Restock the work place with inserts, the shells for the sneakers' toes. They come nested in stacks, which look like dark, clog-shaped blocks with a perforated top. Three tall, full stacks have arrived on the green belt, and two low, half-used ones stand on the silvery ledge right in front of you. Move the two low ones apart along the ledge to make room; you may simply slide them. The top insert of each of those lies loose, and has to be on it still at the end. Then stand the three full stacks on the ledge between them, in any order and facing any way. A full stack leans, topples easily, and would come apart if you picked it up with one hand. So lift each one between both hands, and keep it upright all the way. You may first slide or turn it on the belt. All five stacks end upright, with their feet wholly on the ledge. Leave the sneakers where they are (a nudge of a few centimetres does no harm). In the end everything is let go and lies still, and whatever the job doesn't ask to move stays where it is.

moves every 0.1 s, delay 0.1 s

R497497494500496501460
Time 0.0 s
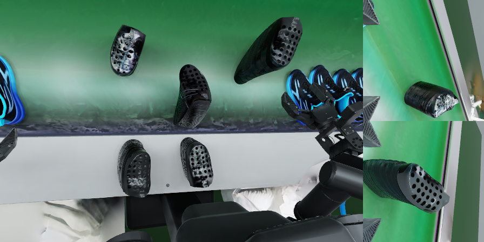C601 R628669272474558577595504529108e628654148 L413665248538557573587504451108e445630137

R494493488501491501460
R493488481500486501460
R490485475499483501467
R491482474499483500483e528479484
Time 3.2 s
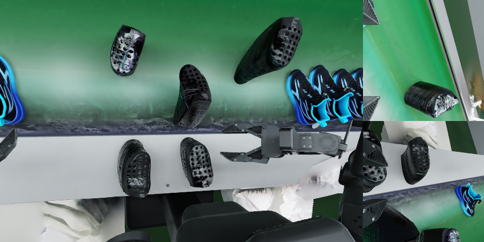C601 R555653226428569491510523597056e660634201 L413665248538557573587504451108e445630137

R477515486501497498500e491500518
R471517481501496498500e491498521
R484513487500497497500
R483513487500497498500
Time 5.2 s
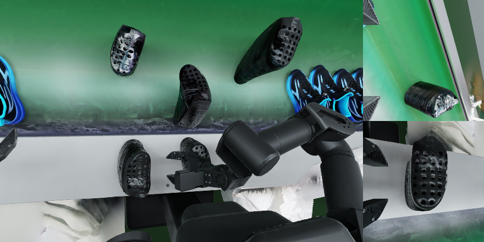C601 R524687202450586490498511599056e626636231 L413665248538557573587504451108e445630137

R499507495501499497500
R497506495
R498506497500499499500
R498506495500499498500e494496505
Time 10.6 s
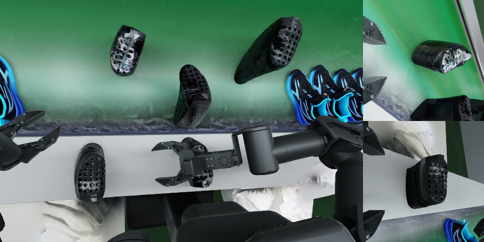C601 R512682206420557480489518598090e646635220 L445671241557569545570489429056e443624134

R521491510 L523505493496506500500
R521492510 L522506493496506500500
R528489509499500499500 L528508491494507500500
R533488513e529479482 L534508490494509500500
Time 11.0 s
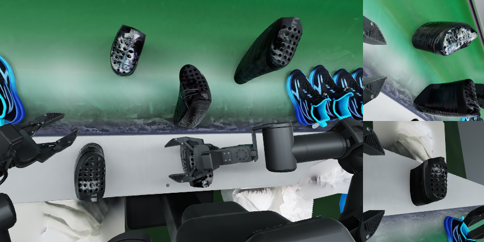C601 R523678209421557479488520597090e656628217 L456674238561571534562483424056e441621135

R521492510e519488486 L522505493496506500500
R522496508 L522507493496506500500
R529495508499500500500 L529509491495507500500
R536495513 L535509490495508500500
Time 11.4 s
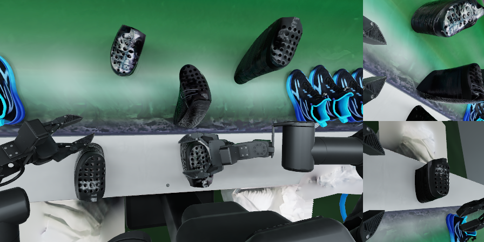C601 R533675212421557478488521597090e665620211 L467677235564573523555478419056e438620137

R523497510500501498500 L523506493497505500500
R522500510 L523507492497506500500
R528499511 L528510489496507501500
R535502516501501498500 L534510487495508500500
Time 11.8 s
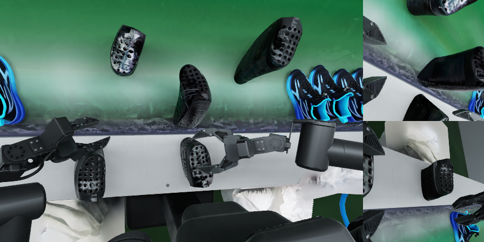C601 R544674216421558478488521597090e672612205 L478680232566574514547474416056e436619140

R523503512501501498500 L523506491497505500500
R520504513501501498500 L522506491498505500500
R525506515 L528509488497507500500
R530509520501501498500 L533510484496508500500
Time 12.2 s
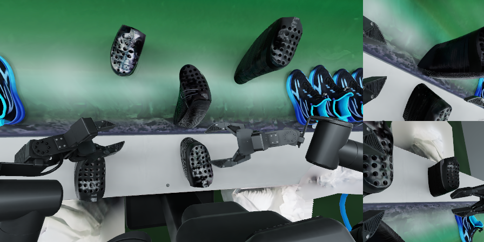C601 R554675221423559478489521597090e676606199 L488683228566575505540470414056e433618143

R520507514 L522506490498505500500
R516509515501501498500 L522505488498505500500
R518511520 L526508485498507500500
R522514525501500498500 L532509481498508500500
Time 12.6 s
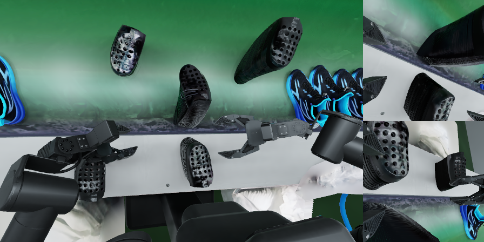C601 R562679228424561479489520597090e677604197 L498686223566575497533467411056e431618148

R514510517 L520506487498505500500
R508511520501500498500 L520505485499505500500
R506515526 L524508482499506500500
R508518532501499499500e491520511 L529509476498507499500
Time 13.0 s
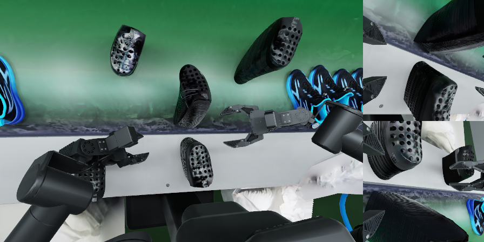C601 R567685236426563479489520597090e676606199 L508689216566575491526466410056e429618152

R504512520e494515506 L518505486499505500500
R500513519500500500500 L516504485499504500500
R499517525500499499500 L519506482499505500500
R499518529501499499500 L522506479499505499500
